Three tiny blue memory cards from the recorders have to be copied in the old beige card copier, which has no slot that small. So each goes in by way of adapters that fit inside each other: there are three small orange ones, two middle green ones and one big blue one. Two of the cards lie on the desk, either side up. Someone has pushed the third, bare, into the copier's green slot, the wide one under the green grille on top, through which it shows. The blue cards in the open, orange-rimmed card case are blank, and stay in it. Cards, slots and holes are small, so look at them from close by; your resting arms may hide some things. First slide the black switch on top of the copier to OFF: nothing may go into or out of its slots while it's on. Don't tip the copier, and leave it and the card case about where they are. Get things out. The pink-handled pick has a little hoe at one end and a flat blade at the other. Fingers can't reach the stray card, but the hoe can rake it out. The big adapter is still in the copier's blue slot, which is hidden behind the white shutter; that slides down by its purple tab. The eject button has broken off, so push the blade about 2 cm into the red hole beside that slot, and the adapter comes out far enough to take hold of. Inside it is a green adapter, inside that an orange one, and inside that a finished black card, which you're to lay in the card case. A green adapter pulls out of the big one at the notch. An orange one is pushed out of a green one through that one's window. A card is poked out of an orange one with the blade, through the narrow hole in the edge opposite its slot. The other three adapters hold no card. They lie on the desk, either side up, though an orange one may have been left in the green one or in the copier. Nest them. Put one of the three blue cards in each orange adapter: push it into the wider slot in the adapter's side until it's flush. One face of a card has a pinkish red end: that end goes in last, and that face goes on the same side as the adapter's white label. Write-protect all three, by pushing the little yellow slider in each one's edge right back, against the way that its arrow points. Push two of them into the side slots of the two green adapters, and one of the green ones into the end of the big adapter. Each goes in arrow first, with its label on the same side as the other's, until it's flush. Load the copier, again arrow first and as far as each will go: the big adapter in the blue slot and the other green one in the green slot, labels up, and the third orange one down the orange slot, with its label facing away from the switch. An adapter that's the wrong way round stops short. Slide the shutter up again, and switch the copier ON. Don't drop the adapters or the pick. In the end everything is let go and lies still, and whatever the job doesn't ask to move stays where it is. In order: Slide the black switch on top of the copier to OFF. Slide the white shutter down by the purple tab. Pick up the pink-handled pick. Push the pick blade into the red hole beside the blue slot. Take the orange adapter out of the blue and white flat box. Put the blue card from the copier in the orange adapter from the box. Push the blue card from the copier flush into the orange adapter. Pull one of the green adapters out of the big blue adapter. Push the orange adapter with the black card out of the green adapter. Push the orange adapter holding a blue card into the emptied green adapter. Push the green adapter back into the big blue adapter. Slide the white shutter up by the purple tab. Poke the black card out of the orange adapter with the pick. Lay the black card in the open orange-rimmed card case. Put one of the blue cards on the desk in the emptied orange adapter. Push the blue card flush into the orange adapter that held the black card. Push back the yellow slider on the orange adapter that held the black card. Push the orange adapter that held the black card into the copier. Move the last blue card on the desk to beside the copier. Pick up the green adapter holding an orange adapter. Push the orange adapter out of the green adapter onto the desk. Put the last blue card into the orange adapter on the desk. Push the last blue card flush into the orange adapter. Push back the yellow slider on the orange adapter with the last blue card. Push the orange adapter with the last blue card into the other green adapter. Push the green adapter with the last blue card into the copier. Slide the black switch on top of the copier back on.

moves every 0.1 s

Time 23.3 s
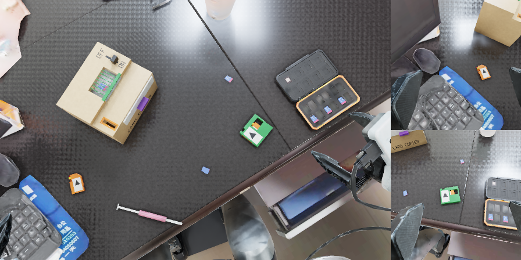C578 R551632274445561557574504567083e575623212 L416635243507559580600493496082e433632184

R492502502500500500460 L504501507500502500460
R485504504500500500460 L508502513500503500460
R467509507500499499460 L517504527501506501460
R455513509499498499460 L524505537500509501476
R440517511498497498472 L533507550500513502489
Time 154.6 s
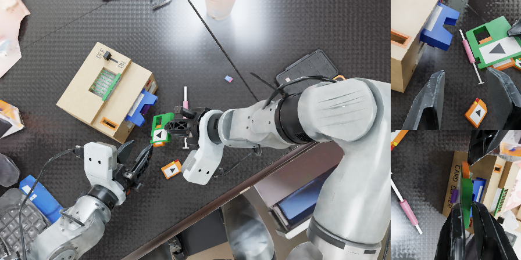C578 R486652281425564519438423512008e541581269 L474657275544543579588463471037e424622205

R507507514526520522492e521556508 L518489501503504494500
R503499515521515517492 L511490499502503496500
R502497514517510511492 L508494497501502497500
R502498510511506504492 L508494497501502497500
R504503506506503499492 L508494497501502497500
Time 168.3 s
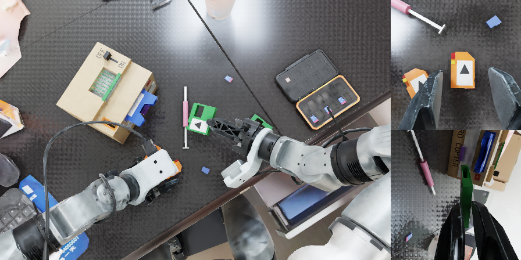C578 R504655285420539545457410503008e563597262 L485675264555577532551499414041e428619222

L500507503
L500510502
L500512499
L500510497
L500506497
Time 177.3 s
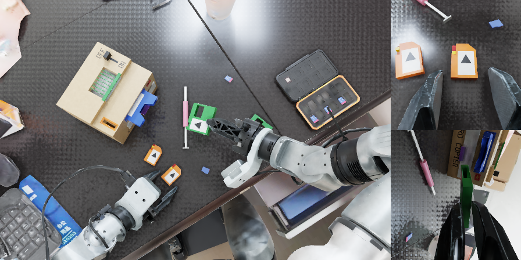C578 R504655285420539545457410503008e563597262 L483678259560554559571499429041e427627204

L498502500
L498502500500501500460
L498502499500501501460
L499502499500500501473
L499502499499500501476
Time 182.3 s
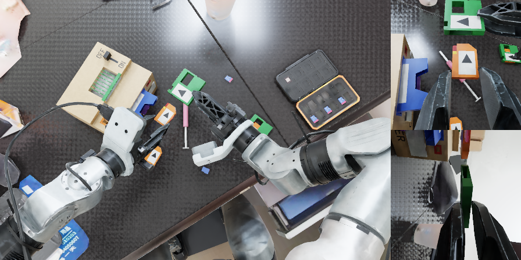C578 R497646296429511570486401502008e558607264 L483649284558549566579487440025e426616219

L498496503
L498496503
L498496504
L498496504
L498495504
L499495503
L499496503
L499496503
L499496503
L499496503
L499496503
L499496503
L499497502
L499498502
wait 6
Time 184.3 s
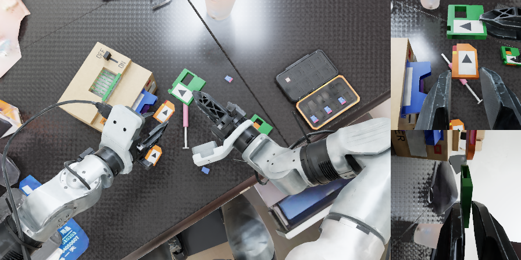C578 R497646297429511570486401502008e558607264 L482647285557548567579488440024e426616220

hold
L501501501
L502501503
L503501505
L503501505501499501490
L502502504
L502502504
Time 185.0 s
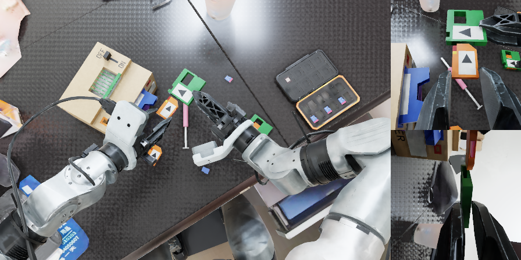C578 R497646297429511570486401502008e558607264 L484647287557547567580488441024e427617221

L500502503
L500502501
L499503499
L499502499
L499502499
L500502499
L499502499
L500502499
L500502499
L500502499
L500502499
L500502499
L500502499
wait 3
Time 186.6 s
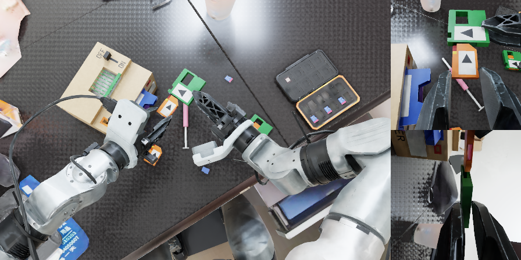C578 R497646297429511570486401502008e558607264 L484648287556548567580489441024e427617222

hold
L501501500
hold
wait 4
L501500501
L501500503
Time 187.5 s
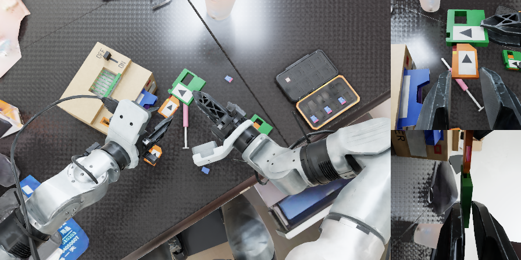C578 R497646297429511570486401502008e558607264 L484648287557547567580489441024e428617222

L502500504
L502499506
L503499506
L503500506
L502500506
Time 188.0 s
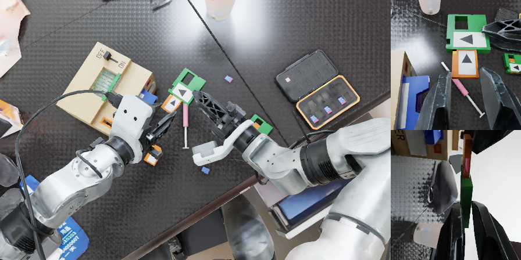C578 R497646297429511570486401501008e558607264 L486648290556547568580489441024e429617224

L503500506
L503500506
L503500505
L503500505
L504500506
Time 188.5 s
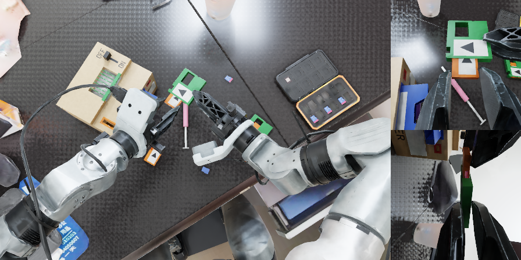C578 R497646297429511570486401501008e558607264 L488648292556547568580489441024e430618227

L503500505
L501500502
hold
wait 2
L499500500499500501514
L499500500499500501509
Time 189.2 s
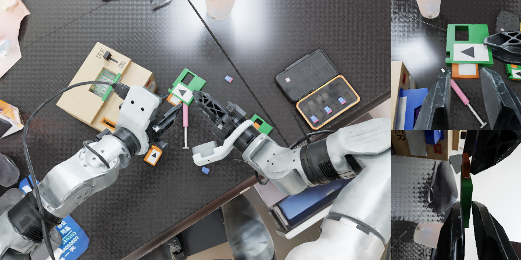C578 R497646297429511570486401502008e558607264 L488648293556548568580490441029e431618228

L500500500499500500507
hold
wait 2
L496501497502499498500
L493501493504500497500
L493500491506500497500
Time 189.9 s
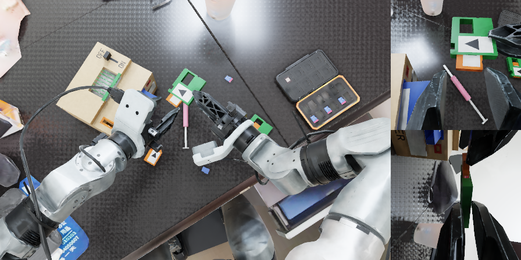C578 R497646297429511570486401502008e558607264 L486649291556546569581489442033e430618225

L495498491507501497500
L498498494505501498476
L500498496504501499476
L502498498502501499487
L502500498
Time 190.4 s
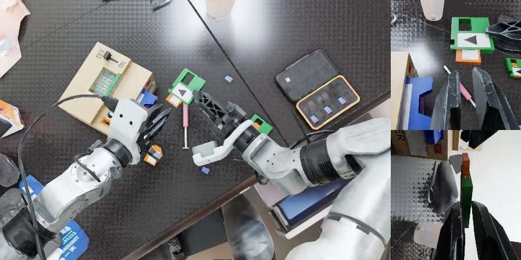C578 R497646297429511570486401502008e558607264 L485648290557541571580490441010e428620222

L501500498
hold
L501501498
L501501498
hold
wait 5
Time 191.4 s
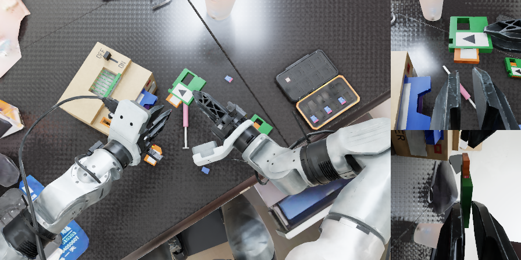C578 R497646297429511570486401502008e558607264 L485648289558541571580490441010e429620222

L502499502
L504499504
L504499505
L502500507
L502500507
L503500507
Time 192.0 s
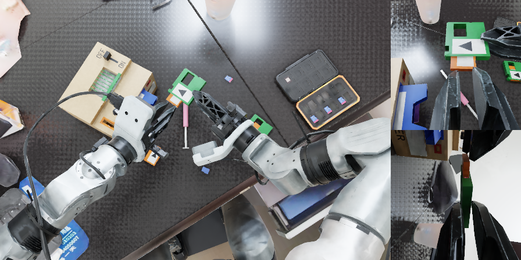C578 R497646297429511570486401502008e558607264 L487648291559540571579490440010e430620224

L503500507
L503499507
L501500506
L501500506
L502499506
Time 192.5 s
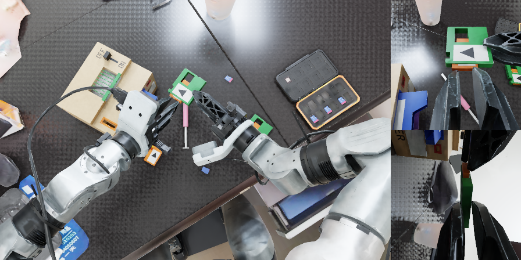C578 R497646297429511570486401502008e558607264 L488648293558540571580490440010e431621226

L503498507
L503498507
L503498507
L503497507
R498500499 L503496507
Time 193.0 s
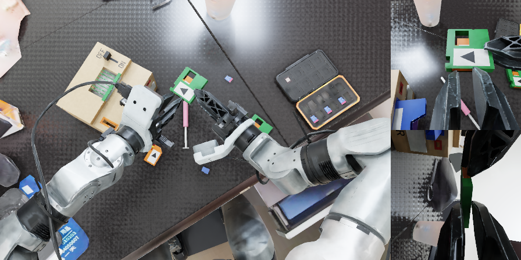C578 R498646297430511571485401501008e558607264 L490648295558541570580490440010e432621228

R497500498 L504495507
R497500497 L500500500500500500500
R496500496 L500500500
R496499496
R498499498 L503498501
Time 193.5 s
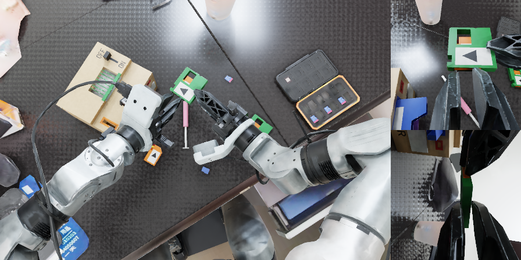C578 R498647297430511571485401501008e558607264 L489649295557542570580490441010e432620228

R498499498 L500498497
R498499498 L497498494
R498499498 L495498491
L495499491
L497498494
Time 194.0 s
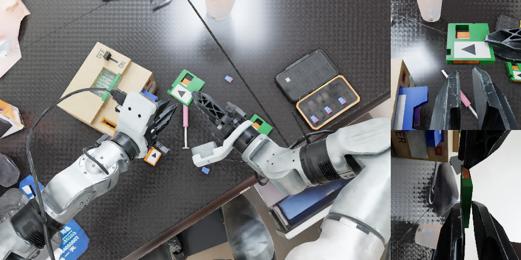C578 R497647296429511569487401502008e558607264 L488649292558542570580490441010e431620225

L500498498
L501498500
hold
hold
hold
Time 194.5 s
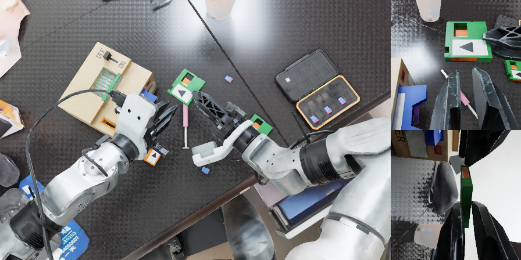C578 R497647296429511570487401502008e558607264 L488649292558542570580490440010e430620224

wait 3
L496500495
L492500490
R498504494500499501492 L483502478499503502500
R495509488500497503492 L478503470498506504500
R490518475501494507492 L471507458497509507500
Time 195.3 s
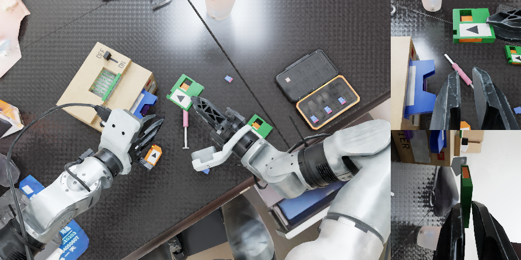C578 R496648294428510569488401502008e558609264 L481650285558545569579491439010e426618218

R487524466502492509492 L469509450496512508500
R483525469502492509492 L465510445496513509500
R481521478503493508492 L466511443495514508500
R482516492502496505492 L466512443495513508500
R484512502 L466512444495513508500
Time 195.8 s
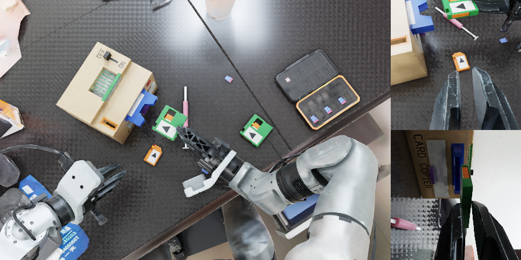C578 R488658283421499561501400499008e552623261 L463654260561558554568497426010e420604198

R491505506 L470511450496512507500
R496503504 L472510457496510506500
R500502503 L478509468497507504500
R500502502 L482507476497504503500
R500502501 L490506486498502502500
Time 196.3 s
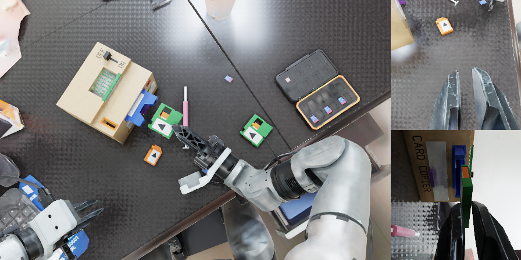C578 R487658284420498560502400498008e550624262 L454656246564563545557500418010e422596190

R500502501 L493505492497499501500
R500502501 L495505495497499501500
R500502501 L495505495497498500500
R500502501 L495505495497498500500
R500502501 L495505496497498500500
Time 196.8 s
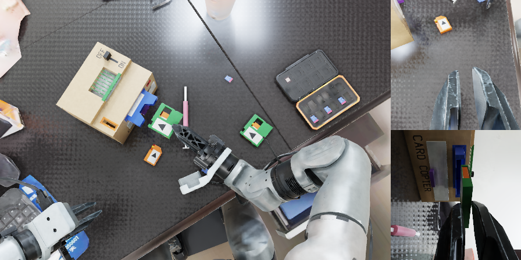C578 R487659284421498561501400499008e550624262 L454656245564563544556501417010e422596190

R500502501 L495506495497498500500
L495506495497498501500
L496505496497498501500
L496505495497498500500
L496505496497498500500
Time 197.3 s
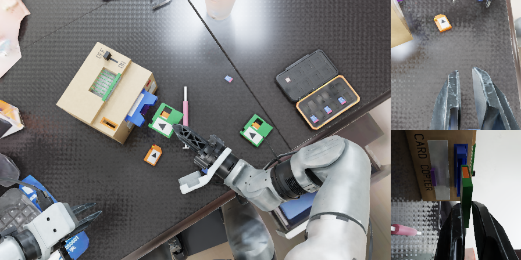C578 R487659284421499561501400499008e550624262 L454656245564564544556500417010e422596190

L496504496497498500500
L496505496497497500500
L496505496497497500500
L496504496497498500500
L496505495497498500500
L496504496497498500500
L496504496497498500500
L496504496497498500500
L496504496497498500500
L496504496498497500500
L496504496498497500500
L497504497
